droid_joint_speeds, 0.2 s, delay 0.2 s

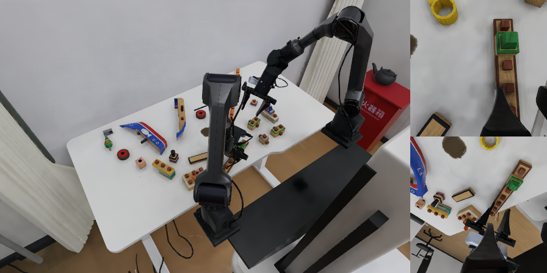R joints 24 105 -50 52 39 29, 257 -74 200, -6 53 -84, -74 -59 -32, 58. L joints -41 128 -34 20 -31 5, 201 44 62, 18 -47 -87, -93 -37 1, 42. Camera -257 508 932, 53 -37 -77, -57 -82 0

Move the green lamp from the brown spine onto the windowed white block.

[0.10, 0.49, -0.13, 0.20, -0.13, 0.19, 0.54, 0.00, 0.00, 0.00, 0.00, 0.00, 0.00, 0.66]
